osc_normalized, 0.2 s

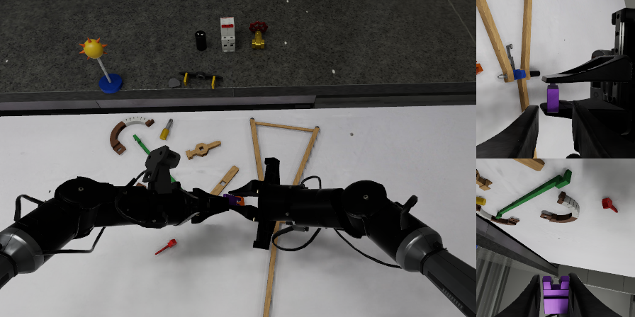R 304 -27 158, 28 77 -57, -96 20 -21, 18. L 292 5 178, 21 -81 -54, -28 -58 76, 25. Camera 91 -23 710, 48 -2 -88, -5 -100 0

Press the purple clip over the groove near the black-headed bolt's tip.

[0.000, 0.000, 0.000, 0.000, 0.000, 0.000, 1.00, 0.009, -0.029, -0.017, 0.000, 0.000, 0.000, 0.51]
